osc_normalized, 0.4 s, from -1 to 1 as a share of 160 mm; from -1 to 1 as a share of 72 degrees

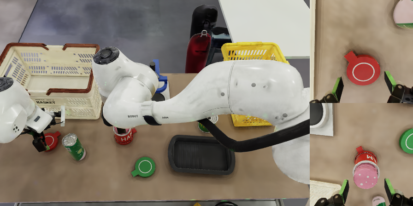R 416 104 117, -1 0 -100, -98 -18 1, 76. L 391 409 31, -1 0 -100, -94 -34 1, 88. Camera -10 -4 864, 57 -2 -82, -2 -100 2

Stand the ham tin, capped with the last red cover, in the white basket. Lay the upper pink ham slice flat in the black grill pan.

[-0.002, 0.001, -0.068, 0.000, 0.000, 0.000, -0.74, -0.001, -0.002, -0.149, 0.000, 0.000, 0.000, -0.99]
